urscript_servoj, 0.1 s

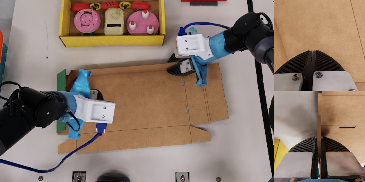R joints 0 121 -81 44 66 -117, 383 -127 167, -6 63 -77, -100 -8 1, 2. L joints -33 88 -49 -14 35 82, 270 82 197, 24 -31 -92, -93 19 -31, 0. Camera 122 -29 834, 27 1 -96, 0 -100 -1
servoj([0.0013, 2.1173, -1.4061, 0.7696, 1.1465, -2.0446]) # right
rq_move(248) # right
servoj([-0.5728, 1.5311, -0.8473, -0.2369, 0.6048, 1.4233]) # left
rq_move(255) # left

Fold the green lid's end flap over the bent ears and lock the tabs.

servoj([0.0021, 2.1146, -1.4049, 0.7901, 1.0889, -1.9768]) # right
rq_move(255) # right
servoj([-0.5731, 1.5277, -0.8414, -0.2370, 0.6001, 1.4276]) # left
